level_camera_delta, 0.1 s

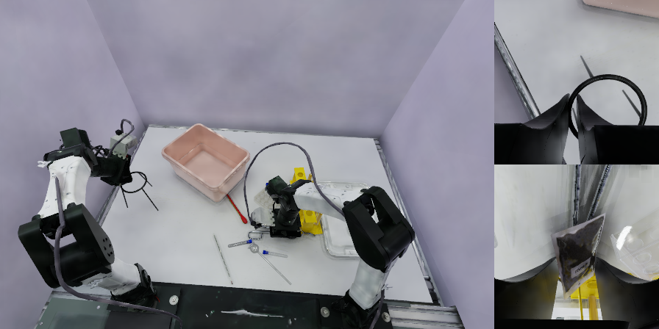R 157 822 367, -7 100 0, -4 0 100, 45. L -388 658 478, 28 76 59, 89 3 -45, 9. Camera 835, 0 78 63, 100 0 0

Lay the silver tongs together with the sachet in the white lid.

R495500494496499501499 L464537500495493497491
